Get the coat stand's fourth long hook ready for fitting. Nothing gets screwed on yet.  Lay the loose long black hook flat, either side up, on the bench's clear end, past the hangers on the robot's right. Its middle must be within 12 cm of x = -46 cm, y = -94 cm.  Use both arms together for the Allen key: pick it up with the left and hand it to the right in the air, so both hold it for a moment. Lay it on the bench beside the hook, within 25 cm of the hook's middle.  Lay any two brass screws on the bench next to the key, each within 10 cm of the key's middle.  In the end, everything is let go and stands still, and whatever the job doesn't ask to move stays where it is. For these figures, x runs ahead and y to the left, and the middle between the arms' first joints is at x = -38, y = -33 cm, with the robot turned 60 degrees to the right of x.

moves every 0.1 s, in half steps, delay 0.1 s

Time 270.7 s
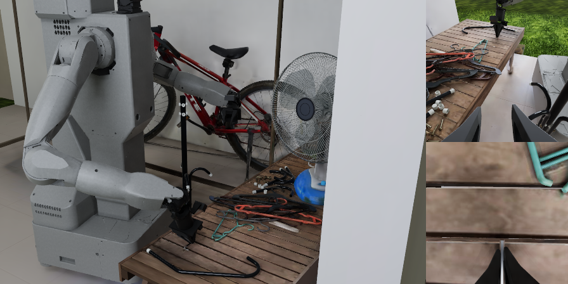C520 R480728607521593531582501443004e364649590 L514671765480528406402501521029e424630848

hold
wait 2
R498496501498500501514
R497492499500500500513
R497466499500500500510
R495444498
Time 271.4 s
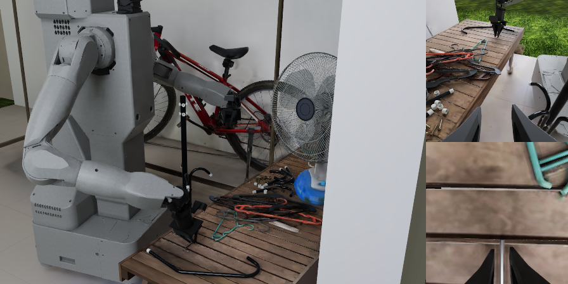C520 R480727607522593531582500443015e364648589 L514671765480528406402500521029e424630848

R510416516500498500500
R522404537499498498500
R544428580503494497500
R564452607504492494500
R573472620504492494500
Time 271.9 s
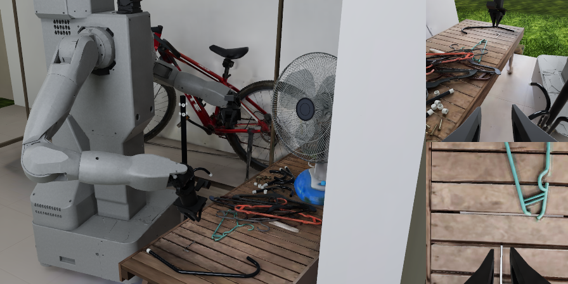C520 R486710616522593531583499445015e367646587 L514671765480528406402500521029e424630848

R574476624502492495500
R576476622502492495500
R581474618502492495500
R579480618503492497500e590542567
R577486619501492497500e590540574
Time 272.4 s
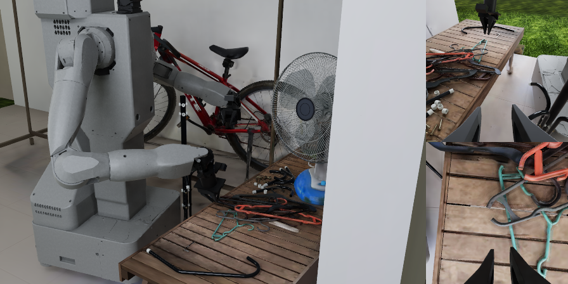C520 R502706645521592533587497451015e386656598 L514671765480528406402500521029e424630848

R574492629502494499500
R571496634500492500500
R575496626500492500500
R577498619500492500500
R573504620498494501500e587512600
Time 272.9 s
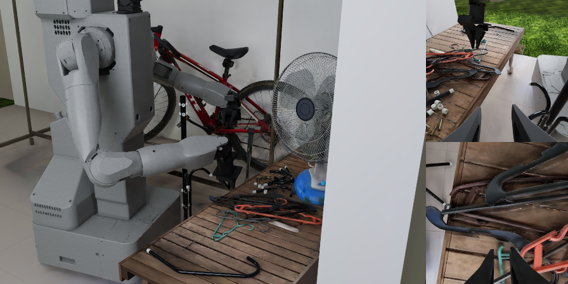C520 R519707675519592534590497457015e408662616 L514671765480528406402500521029e424630848

R571506621496494501500e584508610
R568516635497492503500e587500618
R569522643498492505500e592490624
R571524644496492506500e594480632
R577522644495492504500e596468638
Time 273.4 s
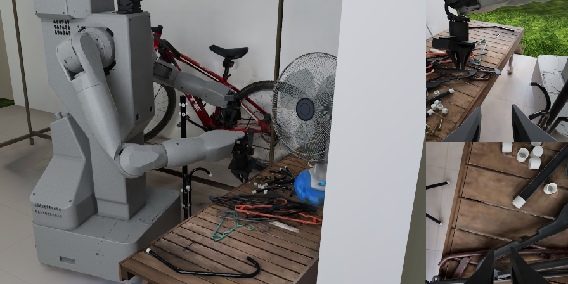C520 R533712700514594531592498462015e426662638 L514671765480528406402500521029e424630848

R571524638493490505500e592460633
R566526631493490505500e587452630
R554522614495492504500e575450615
R546518598495494504500e564450600
R530508572e547460572
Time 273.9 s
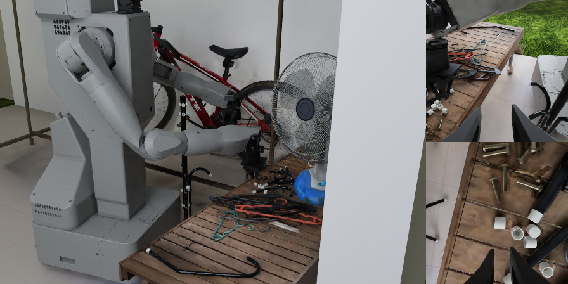C520 R546719722510596527594500466015e442656660 L514671765480528406402500521029e424630848

R519500546
R507496521
R501504497
R500504494
R501504496
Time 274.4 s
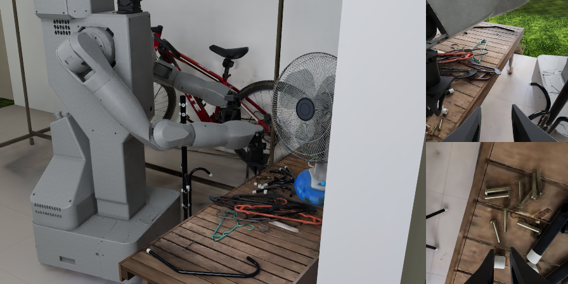C520 R549719732509596527595500469015e448651670 L514671765480528406402500521029e424630848

R501504496
hold
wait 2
R498506501497500503500
R496512501
R498512501496500501500
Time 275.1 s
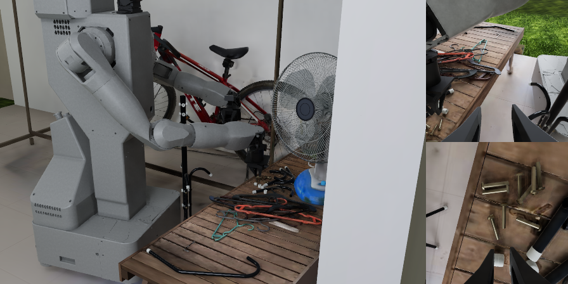C520 R549721730508596525595501468015e448650670 L514671765480528406402500521029e424630848

R496510508496500501500
R496510512494500502500
R498508511
R498508507496502499500
R499510504e510492498
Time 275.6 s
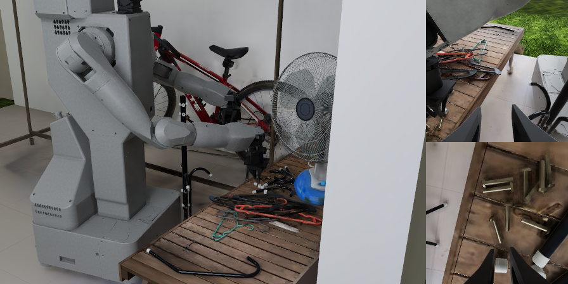C520 R548724731507597522594501467015e449649672 L514671765480528406402500521029e424630848

R497512503496500501500e510490498
R499510498
R505510496
R503510501
R499508504
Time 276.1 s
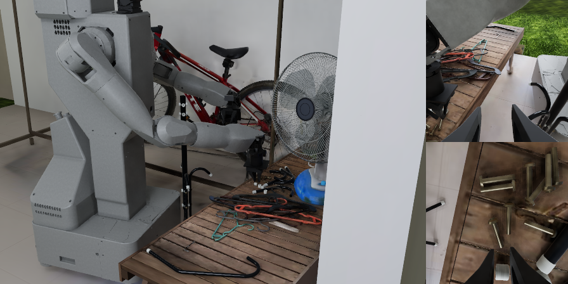C520 R548727730507598519594500466015e450648673 L514671765480528406402500521029e424630848

R499504509
R500504506
R499506504
R499508504e507494495
R498506505e509494495
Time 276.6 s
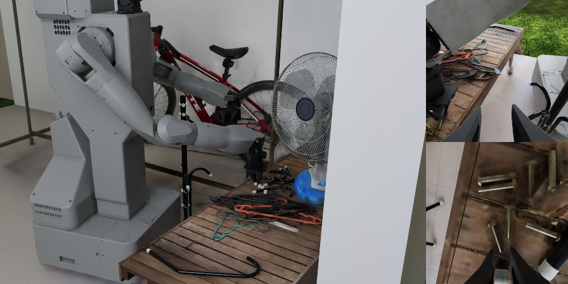C520 R548729731507598519594500466015e450648674 L514671765480528406402500521029e424630848

R500500500
R500500500
R498502505
R497502503
R499502503500500500485
R498504501500500500484
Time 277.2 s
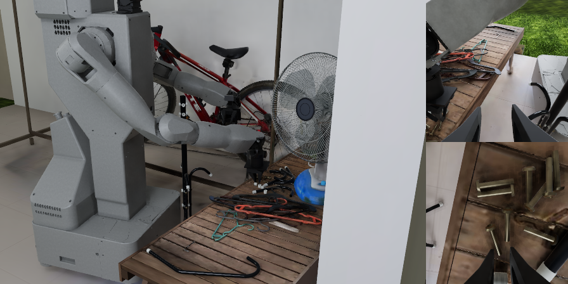C520 R549728732507598520594500467010e452647673 L514671765480528406402500521029e424630848

R496504501
R496506499
R497502503
R497502503
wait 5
R497500499500500500518
R498500501500500500518
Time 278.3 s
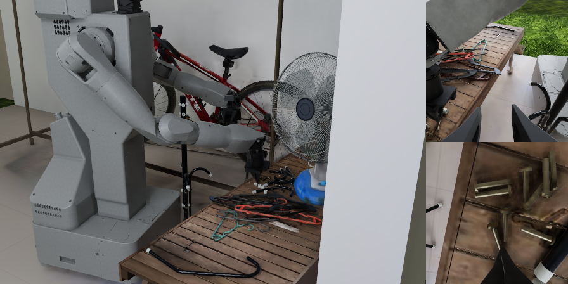C520 R549728732508598520594499466002e452647673 L514671765480528406402500521029e424630848

R499500504501500502514
R504496505
R505496502
R505498502
R503500503
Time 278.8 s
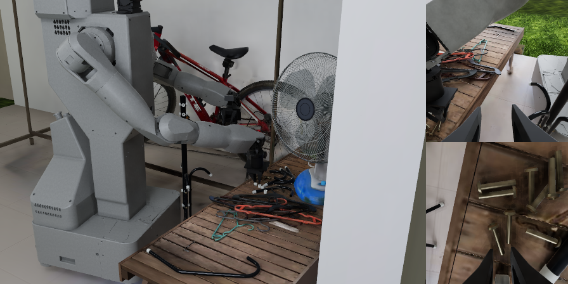C520 R548729732506598520594501466017e452646674 L514671765480528406402500521029e424630848

R500500500
hold
hold
hold
R499498504
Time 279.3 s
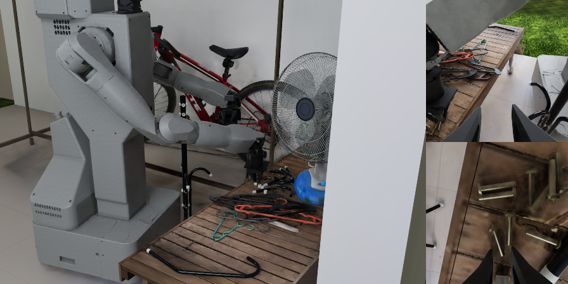C520 R548729732507598519594500466017e452646674 L514671765480528406402500521029e424630848

hold
R501498502501500502493
R501496502501500502493
R505496502
R507498502
R507498502
R507498502e511490494 Le500498500
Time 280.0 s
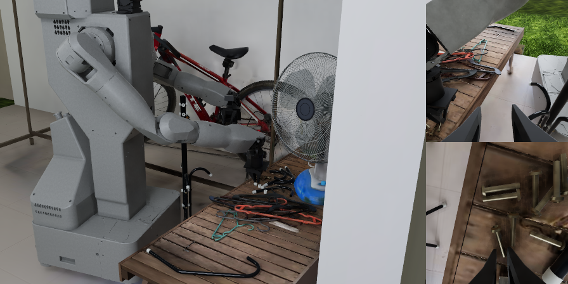C520 R548729733505598520594502466010e452646675 L514671765480528406402500521029e424630848

R506500504
R500500500
R500500500
hold
R503498497
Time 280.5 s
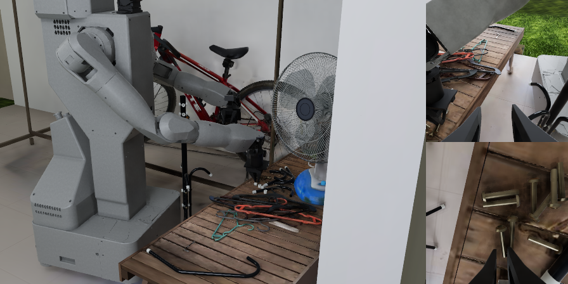C520 R548729734506598520594501467010e452646675 L514671765480528406402500521029e424630849

R505498496
R505496496
R505498496500500500490
R503502497500500500490
hold
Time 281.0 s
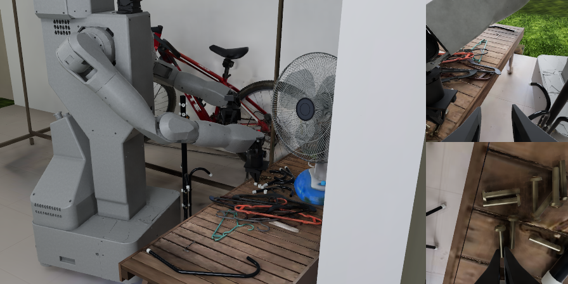C520 R548729734506598520594501467004e452646675 L514671765480528406402500521029e424630849

hold
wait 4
R499480498
R499460498
R493428481
R487410458
